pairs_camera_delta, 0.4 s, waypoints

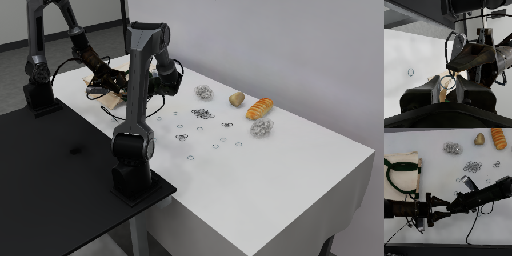R -236 -130 1293, -78 6 63, -21 -96 -16, 21. L -249 -140 1300, 71 62 -35, -59 25 -77, 41. Camera 727, 0 -85 -52

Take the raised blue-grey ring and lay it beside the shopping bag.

R: position x=+0 y=+0 z=+0 rotation rx=+0.1 ry=+0.0 rz=-0.1 grip=-5 | L: position x=+1 y=+5 z=+5 rotation rx=+1.0 ry=-0.2 rz=+0.6 grip=-1
